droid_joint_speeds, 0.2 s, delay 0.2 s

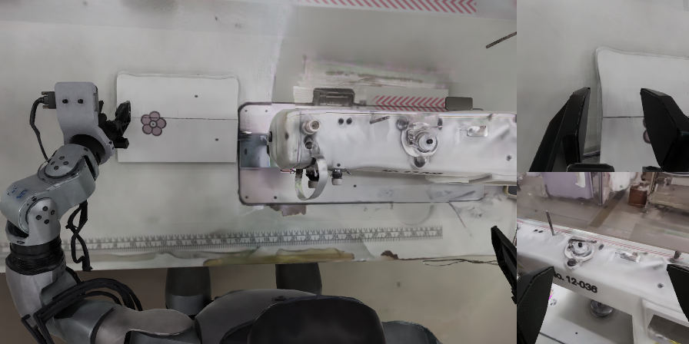R joints 26 -64 -110 -24 79 80 54, 170 -272 308, 87 40 -28, 41 -91 -3, 82. L joints -20 59 19 -11 -98 69 31, 305 242 60, 68 -18 -71, 1 -97 24, 38. Camera 207 118 752, 1 -15 -99, 5 -99 15

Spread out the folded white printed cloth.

[0.00, 0.00, 0.00, 0.00, 0.00, 0.00, 0.00, 0.00, -0.13, -0.13, -0.23, -0.16, 0.14, -0.02, 0.43, 0.63]
